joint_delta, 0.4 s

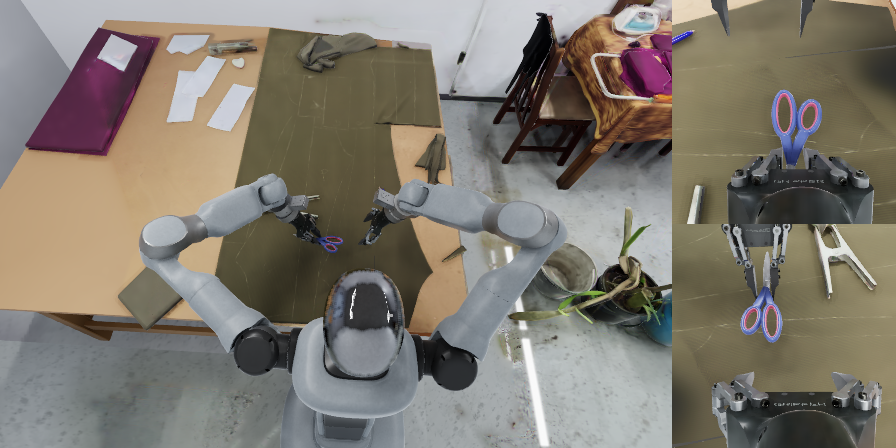R joints -115 -65 65 102 95 -20 -30, 462 -23 119, 8 47 -88, 98 -18 -1, 92. L joints 135 37 -83 -96 -52 17 58, 445 124 76, -7 -50 -87, -99 14 0, 26. Camera -182 39 1267, 51 2 -86, 5 -100 1

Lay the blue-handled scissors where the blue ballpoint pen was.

R512535446467383564392496 L453374535397538544488474
